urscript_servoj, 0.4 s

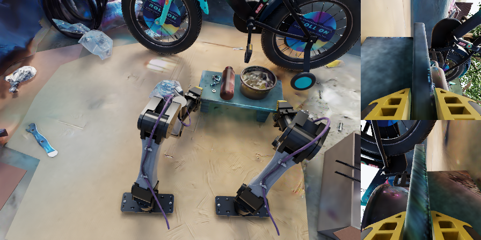R joints -39 117 39 72 -45 88, 415 -365 111, 99 10 -8, -8 3 -100, 18. L joints -18 125 47 76 14 -94, 478 -19 110, 85 -53 -3, 6 5 100, 20. Camera -157 36 890, 52 3 -85, 4 -100 -1
servoj([-0.6835, 2.0466, 0.6796, 1.2598, -0.7813, 1.5342]) # right
rq_move(205) # right
servoj([-0.3180, 2.1736, 0.8238, 1.3238, 0.2366, -1.6329]) # left
rq_move(200) # left

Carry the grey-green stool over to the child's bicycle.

servoj([-0.6943, 2.1960, 0.6550, 1.5597, -0.8231, 1.5915]) # right
rq_move(255) # right
servoj([-0.3222, 2.2904, 0.7931, 1.5090, 0.2050, -1.5727]) # left
rq_move(255) # left
